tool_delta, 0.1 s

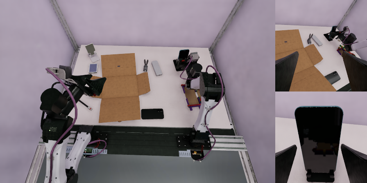R 337 825 745, -17 -6 98, 99 0 17, 87. L -177 522 367, 45 -7 89, 82 -37 -44, 87. Camera 930, 0 87 49, 100 0 0

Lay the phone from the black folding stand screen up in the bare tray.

R500500500500500500496 L500500500
